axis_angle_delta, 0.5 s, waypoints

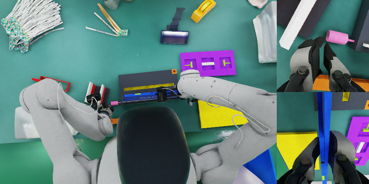R 312 -196 197, 5 -1 -100, 100 5 5, 11. L 271 179 72, 48 -2 -87, 27 -95 17, 0. Camera 147 17 1279, 16 -1 -99, -6 -100 0

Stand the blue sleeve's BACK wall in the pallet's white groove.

right position: 0.0 -1.1 0.0; rotation: -0.87 0.47 0.15 0.2; gripper: 0.0
left position: 0.0 0.0 0.0
